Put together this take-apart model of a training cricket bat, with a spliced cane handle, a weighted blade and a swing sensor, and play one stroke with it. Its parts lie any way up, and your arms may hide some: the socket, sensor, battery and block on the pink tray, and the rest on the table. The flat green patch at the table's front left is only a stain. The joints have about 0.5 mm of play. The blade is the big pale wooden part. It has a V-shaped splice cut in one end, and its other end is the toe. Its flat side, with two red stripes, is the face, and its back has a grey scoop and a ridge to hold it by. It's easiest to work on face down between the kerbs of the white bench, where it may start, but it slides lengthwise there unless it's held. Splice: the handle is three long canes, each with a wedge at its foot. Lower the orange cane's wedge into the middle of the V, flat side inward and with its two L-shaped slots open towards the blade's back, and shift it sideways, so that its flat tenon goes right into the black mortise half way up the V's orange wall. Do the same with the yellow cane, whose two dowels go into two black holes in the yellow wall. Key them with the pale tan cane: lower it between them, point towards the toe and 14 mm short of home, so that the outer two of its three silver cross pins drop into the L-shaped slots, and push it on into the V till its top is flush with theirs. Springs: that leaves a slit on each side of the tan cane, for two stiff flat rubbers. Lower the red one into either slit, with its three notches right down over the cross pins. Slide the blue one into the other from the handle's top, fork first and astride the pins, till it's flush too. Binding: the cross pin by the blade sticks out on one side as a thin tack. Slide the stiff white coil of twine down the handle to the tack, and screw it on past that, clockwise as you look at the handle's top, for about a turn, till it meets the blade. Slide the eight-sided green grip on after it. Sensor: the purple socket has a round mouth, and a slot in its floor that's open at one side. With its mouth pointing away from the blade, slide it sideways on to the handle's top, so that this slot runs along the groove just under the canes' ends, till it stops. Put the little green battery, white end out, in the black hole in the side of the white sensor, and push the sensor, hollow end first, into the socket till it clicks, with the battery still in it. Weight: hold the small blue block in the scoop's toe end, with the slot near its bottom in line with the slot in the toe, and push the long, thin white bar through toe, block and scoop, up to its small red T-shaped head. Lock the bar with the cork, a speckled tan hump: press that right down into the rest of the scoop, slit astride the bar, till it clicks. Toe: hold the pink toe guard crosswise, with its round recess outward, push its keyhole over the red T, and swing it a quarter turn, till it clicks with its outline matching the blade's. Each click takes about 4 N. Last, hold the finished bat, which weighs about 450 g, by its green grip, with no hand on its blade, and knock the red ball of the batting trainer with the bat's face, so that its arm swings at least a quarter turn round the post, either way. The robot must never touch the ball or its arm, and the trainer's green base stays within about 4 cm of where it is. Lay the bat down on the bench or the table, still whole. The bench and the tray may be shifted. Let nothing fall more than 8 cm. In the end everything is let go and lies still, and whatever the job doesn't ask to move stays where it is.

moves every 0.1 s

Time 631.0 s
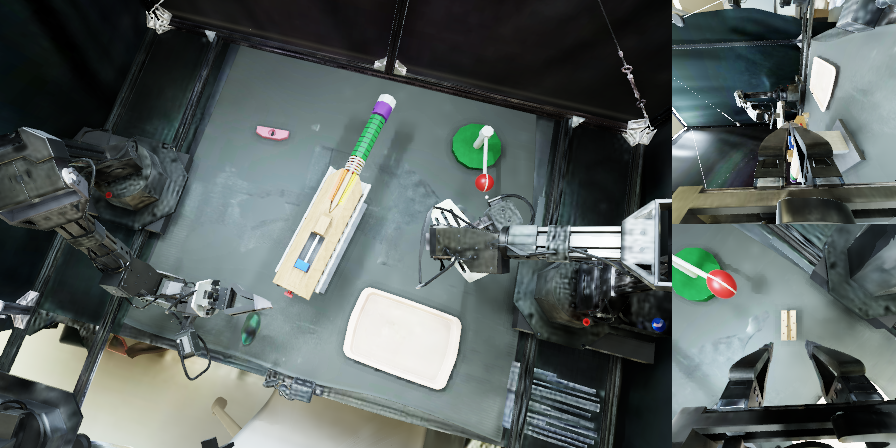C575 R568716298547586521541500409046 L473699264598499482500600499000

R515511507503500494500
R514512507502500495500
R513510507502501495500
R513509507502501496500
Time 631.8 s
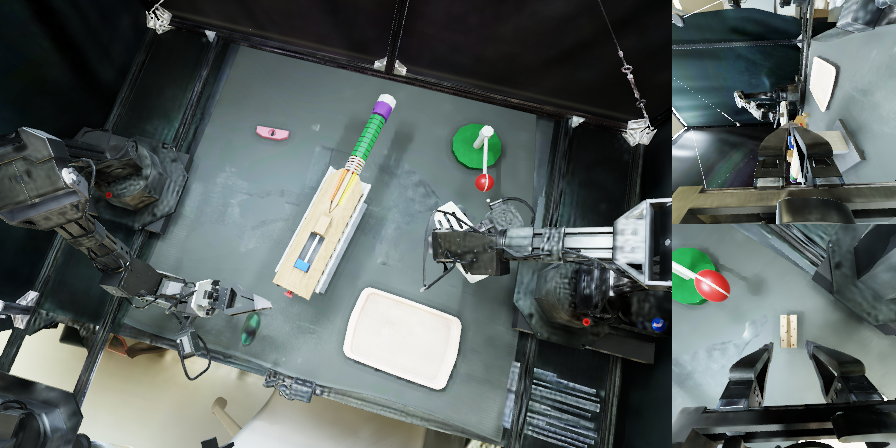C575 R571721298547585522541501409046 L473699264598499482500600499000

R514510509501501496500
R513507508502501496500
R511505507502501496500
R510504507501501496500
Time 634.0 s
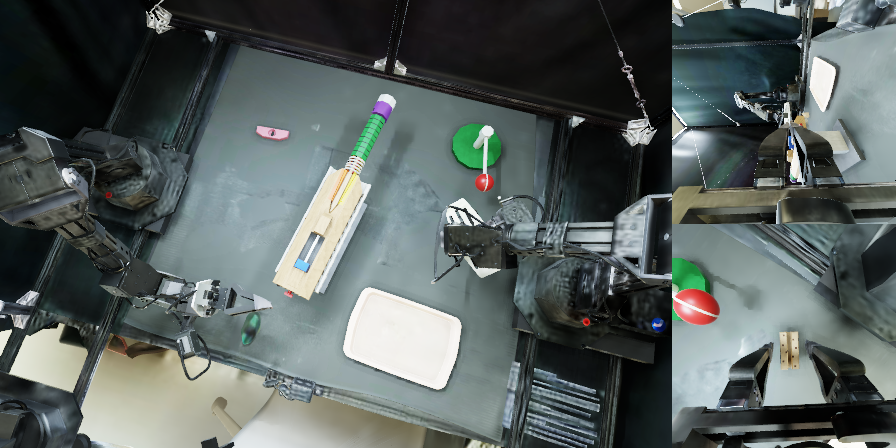C575 R578726301549585521539501408046 L473699264598499482500600499000

R505505502
R504506502
R504506502
R503505502
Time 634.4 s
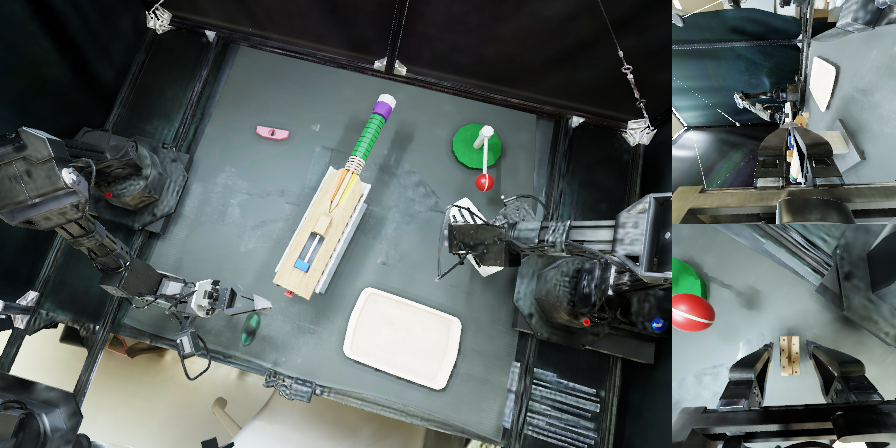C575 R579728302547586521539501408046 L473699264598499482500600499000

R503504502
R503504501
R503504501
R502503501
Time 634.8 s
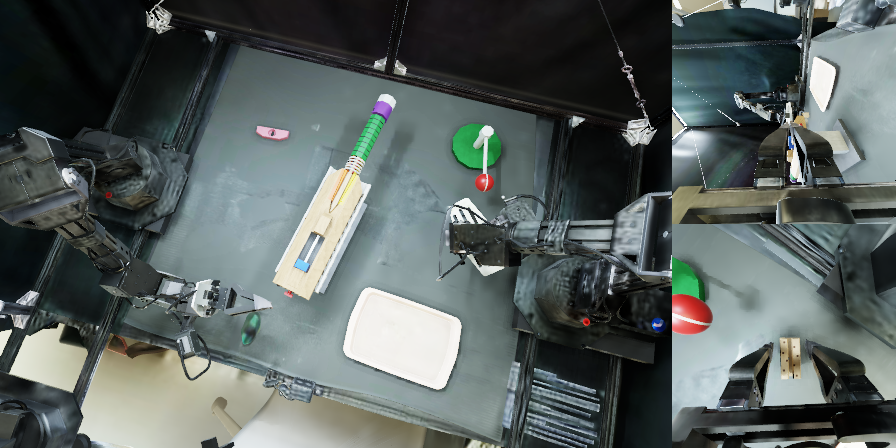C575 R580729302547586521539501408046 L473699264598499482500600499000

R501502500
R502502500
hold
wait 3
R500501500500500500460
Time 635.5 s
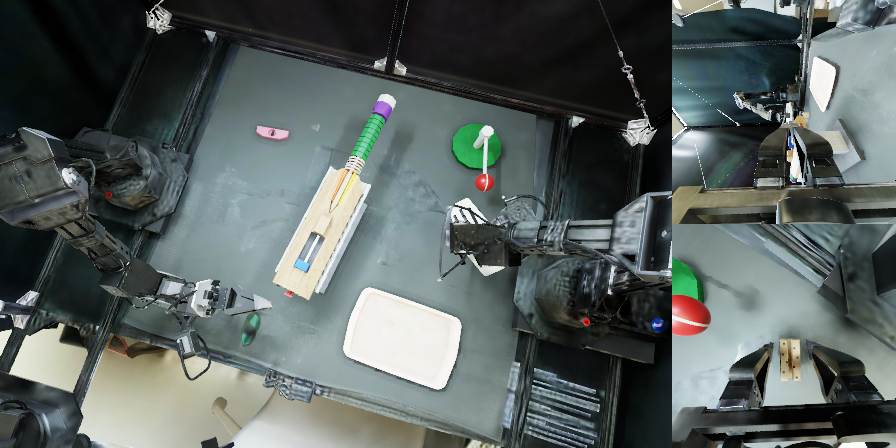C575 R580729302547586521539501408040 L473699264598499482500600499000

R500500500500500500460
R500500500500500500467
R500500500500500500472
R500500500500500500472
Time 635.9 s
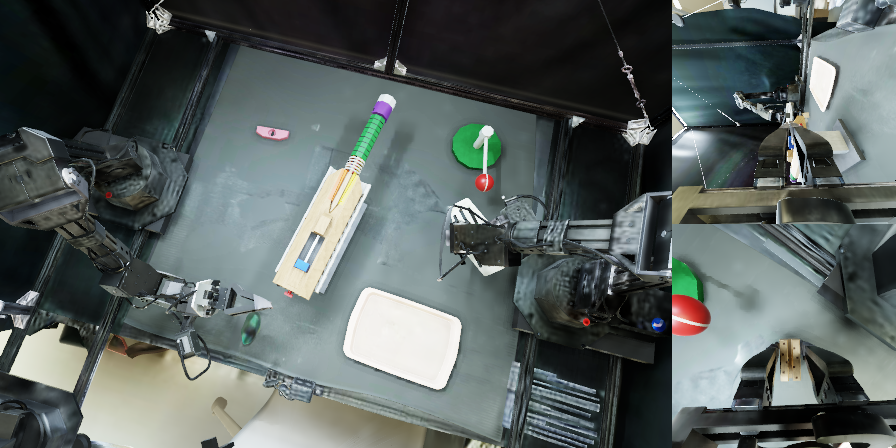C575 R580729302547586521539501408028 L473699264598499482500600499000

R500500500500500500472
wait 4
R500493500 L502492502493498498514
R500485500 L504484504485495497509
R499471501 L505478505480494495514
R498461500 L505474505479493494508
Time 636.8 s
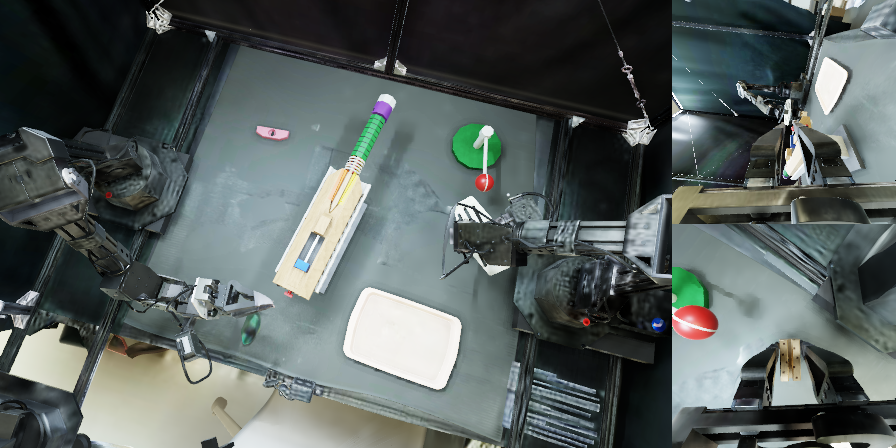C575 R582724302549585520539500408028 L474695265599494487504598483014

R485459498499499506490 L505473505478493494514
R475462495499498511490 L505473505478493494510
R478475496499498509490 L504479504485496496506
R472480493499497511490 L503480504486496496510
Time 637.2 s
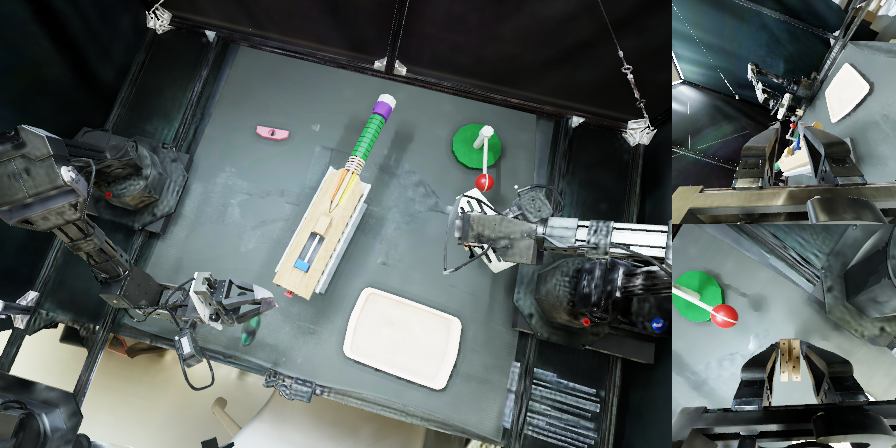C575 R577713301542589519539502408028 L475689266599487496511592463028

R464480491499496515490 L504479504485496496510
R463481491499495515490 L504479505485495496505
R461480490498495516490 L504478505484495495508
R458479489498495518490 L505478506483495495507
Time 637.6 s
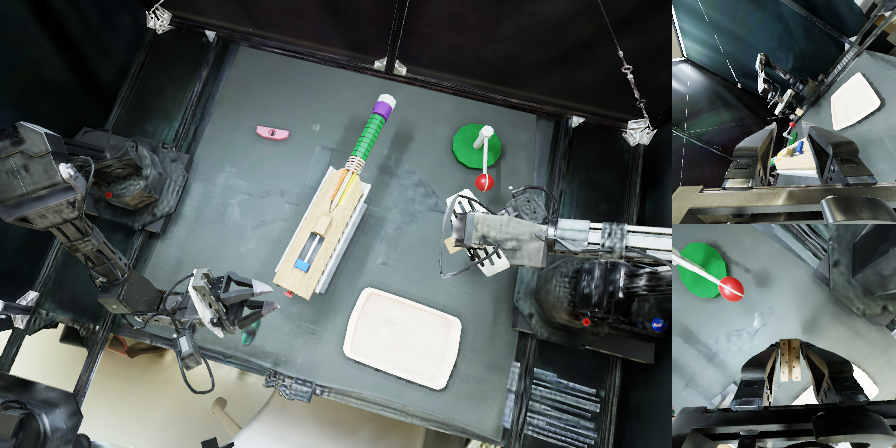C575 R567708298527594519542506409028 L476684266599483504516584448040

R461480490498495517490 L505478506485495496500
R460479489499495517490 L504478506485495496500
R458478489498495517490 L505477507483494495500
R461478489498495516490 L505479507484495496500
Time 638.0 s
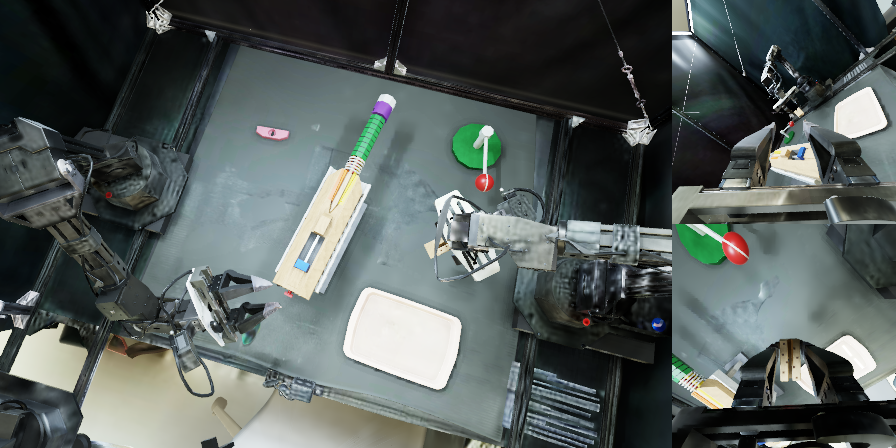C575 R555703295510598517543512411028 L477679267597481512522573435041

R460478489499495517490 L505479507485495496500
R457476488499495518490 L505478507485495496500
R460477488499495517490 L505480507486495496500
R460475488498495518490 L505481507487495496500
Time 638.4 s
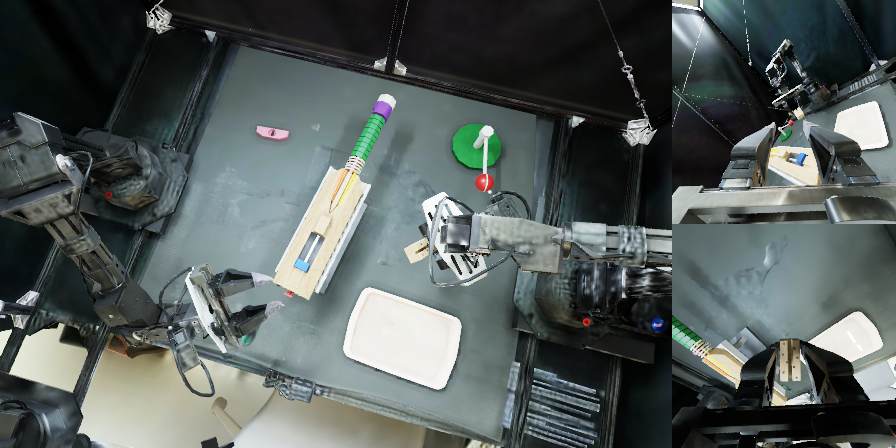C575 R544698292492598516544517412028 L479674268596480520528561426041

R458474487498495519490 L504482506488495496500
R460475488499495517490 L504482506490496497500
R460475487499494517490 L504483506490497497500
R458473486498494518490 L506484507490497497500
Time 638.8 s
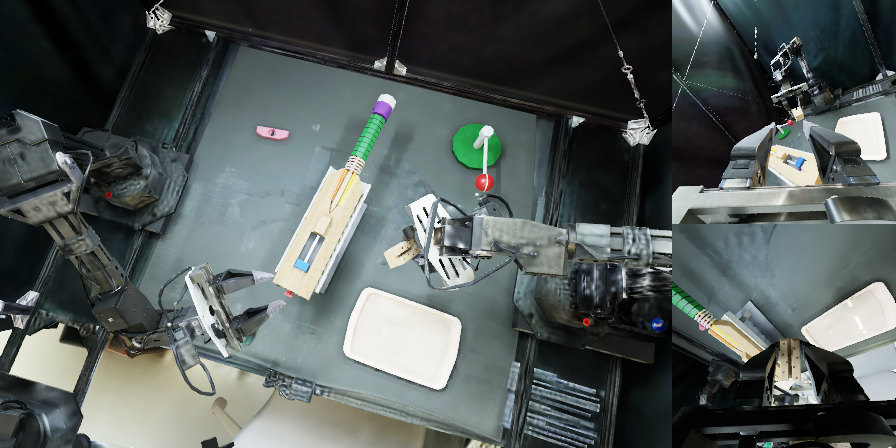C575 R532692289475596513544523413028 L480671269595480525532552421041

R461475488498495517490 L506485506491497497500
R460475487498495517490 L507486506494497498500
R457474486499494518490 L507488506496498498500
R461475486499494517490 L507489506497499498500
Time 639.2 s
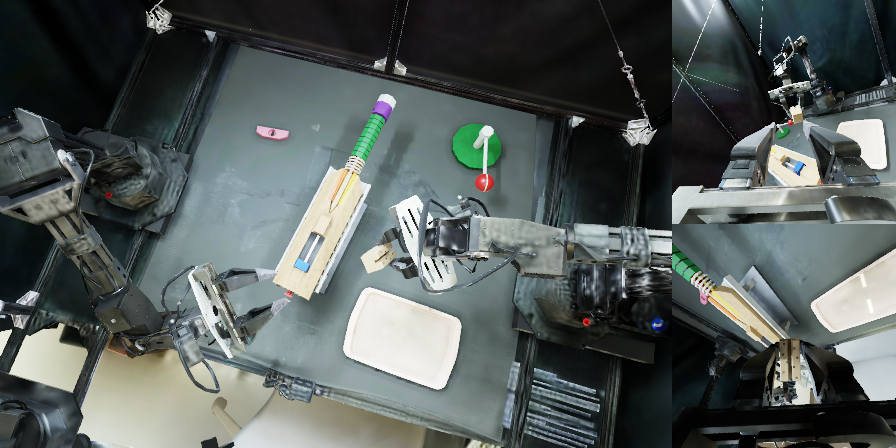C575 R521686286458590510543529414028 L481669270594480529535547419041

R460474486499495517490 L509490506
R458473486499495518490 L509490505
R461474486499495517490 L509490505
R462472486499494518490 L506490504
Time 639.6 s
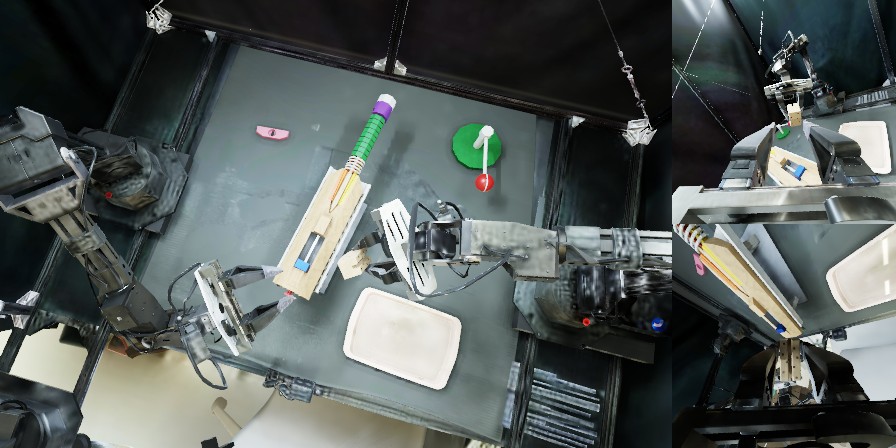C575 R509681282443582506540535415028 L484669271594480529535547419041

R463472486499495517490 L504490502
R465473487498495516490 L502491502
R472477489499496513490 L502491503
R476479491500497511490 L502491503
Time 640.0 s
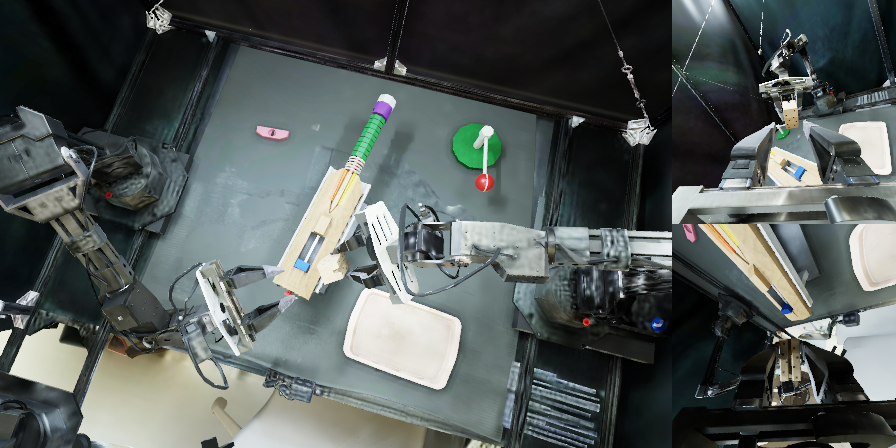C575 R500677280432574503538538416028 L484669271594480529535546419041

R479480491500497510490 L502491503
R480479490500496510490 L502491503
R483480491500497509490 L502491503
R484481492500497508490 L502494502
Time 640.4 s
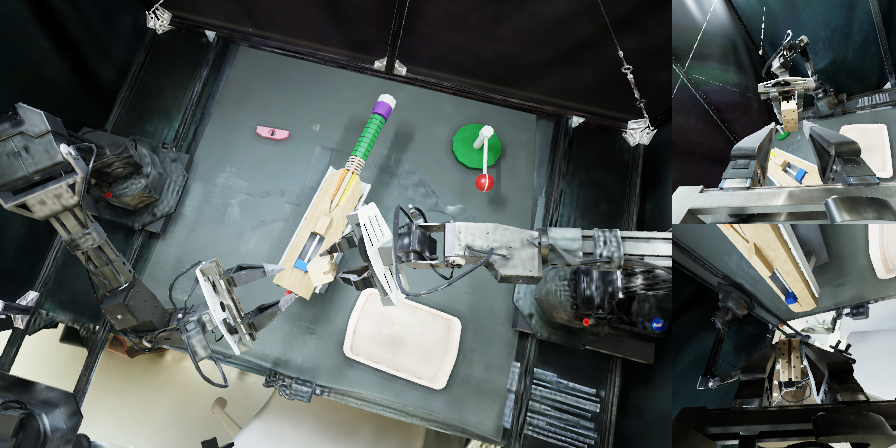C575 R496675279428569501537540416028 L485667271593480529535545418041

R485481492500497508490 L501497500
R486482492500497508490 L500498500
R486482493500498508490 L500498500
R487482493501498507490
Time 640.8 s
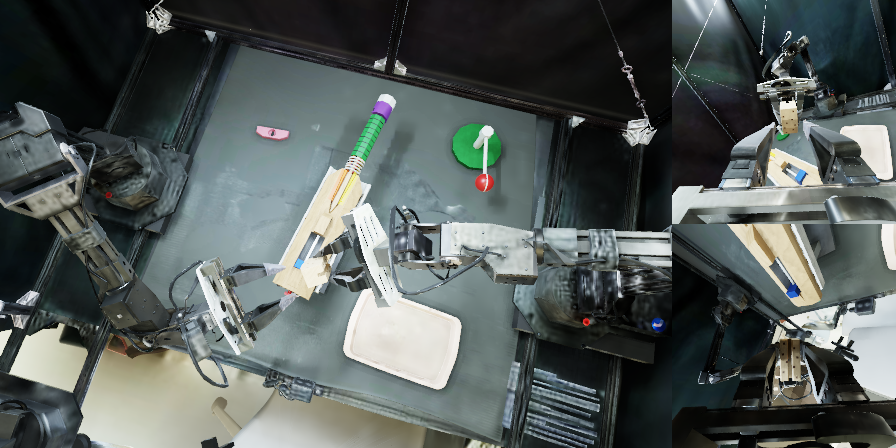C575 R493673278425566500536541416028 L485667271593480529536545418041

R490484493501498505490
R492484494501498505490
R493485495501498504490
R493485495501498504490
R494485495501498504490
R494485495501498504490
R494485495500498504490
